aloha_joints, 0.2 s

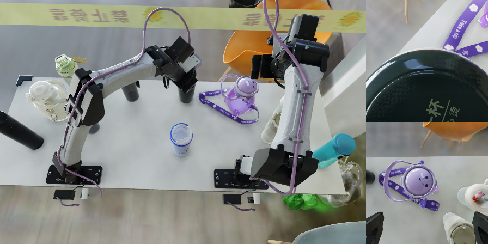R joints -13 75 91 -77 -6 -10, 285 -358 324, 49 0 -87, -2 -100 -1, 90. L joints -48 128 113 -47 0 0, 368 -97 144, 32 -35 -88, -74 -67 -1, 78. Camera -177 -99 926, 42 1 -91, 3 -100 0
[-0.837, 2.236, 1.977, -0.822, -0.008, 0.001, 0.87, -0.226, 1.313, 1.590, -1.342, -0.104, -0.180, 1.00]

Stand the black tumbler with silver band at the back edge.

[-0.834, 2.219, 1.977, -0.823, -0.002, 0.001, 0.40, -0.226, 1.313, 1.590, -1.342, -0.104, -0.180, 1.00]
